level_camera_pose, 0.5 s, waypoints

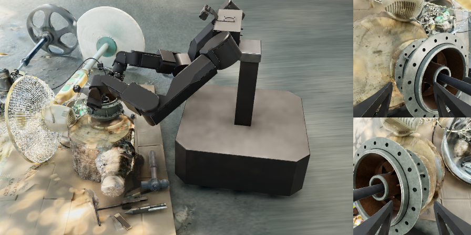R -326 1014 1730, -36 83 -43, 6 48 87, 59. L -370 998 1570, -20 87 46, 17 -43 89, 60. Base. Camera 1386, 0 56 83, 100 0 0
R418754683464583457506548587059 L407749643480587546517457589060 B500500500

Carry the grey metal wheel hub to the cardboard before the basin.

R417758680468585457513549586060 L407751643480587546517457589060
